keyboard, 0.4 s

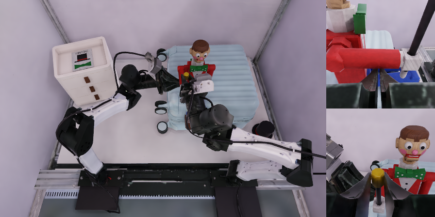R 59 521 441, -16 -28 95, 98 2 17, 18. L 46 630 503, 99 -16 0, 0 -1 -100, 0. Camera 971, -3 85 52, 100 4 0

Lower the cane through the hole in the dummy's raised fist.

R> f10 w1 x2
